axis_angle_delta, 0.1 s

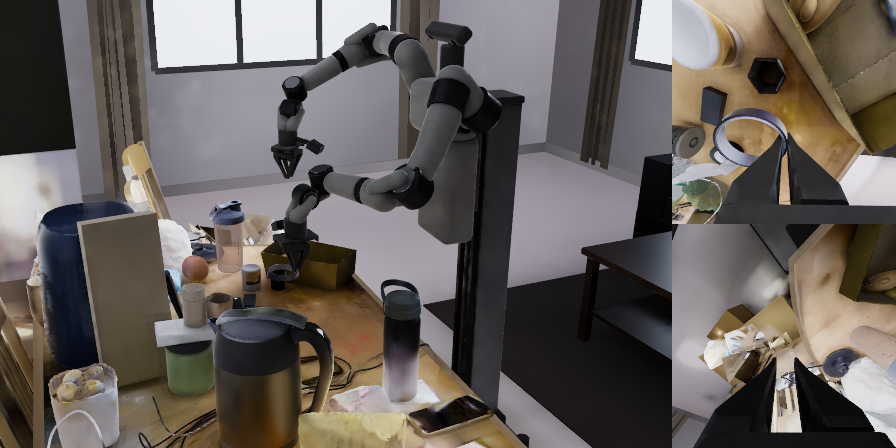R 306 -384 212, 0 1 -100, 66 75 1, 21. L 405 4 78, 1 0 -100, -99 -14 -1, 5. Camera 913 1703 845, -32 -88 -34, -94 34 0

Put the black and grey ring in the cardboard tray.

right position: 0.0 0.0 0.0; rotation: 0.01 1.00 -0.09 0.1; gripper: 2.1
left position: -0.2 -0.3 0.2; rotation: 0.06 0.85 -0.52 0.5; gripper: 0.0
